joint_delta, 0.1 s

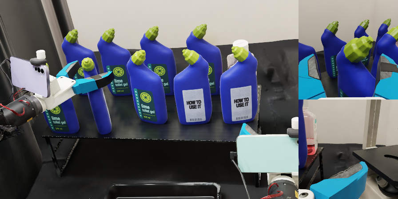R joints -1 91 -33 5 -54 134, 508 -304 236, 99 -13 0, -13 -99 -3, 141. L joints 10 115 -97 82 -40 60, 663 153 331, 84 -54 -7, -54 -84 1, 122. Camera -268 -199 883, 80 19 -57, 12 -98 -16

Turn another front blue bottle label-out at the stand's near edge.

R500500500500500500501 L506504487493482505501
